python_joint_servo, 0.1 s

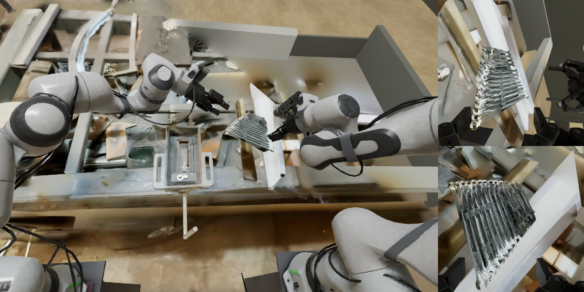R joints -81 18 74 -152 -35 179 -17, 511 -345 394, 40 22 -89, 63 -77 9, 88. L joints 3 73 -52 -67 -18 129 24, 614 -136 388, -27 -85 -46, -34 -36 87, 80. Camera -16 -14 1152, 51 -11 -85, -6 -99 9
right.servo_j([-1.406, 0.318, 1.291, -2.659, -0.616, 3.117, -0.295])
right.gripper.move(0.088)
left.servo_j([0.054, 1.279, -0.908, -1.177, -0.306, 2.252, 0.412])
left.gripper.move(0.080)

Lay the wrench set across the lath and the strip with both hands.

right.servo_j([-1.406, 0.316, 1.291, -2.659, -0.616, 3.117, -0.295])
left.servo_j([0.061, 1.216, -0.886, -1.214, -0.309, 2.239, 0.383])
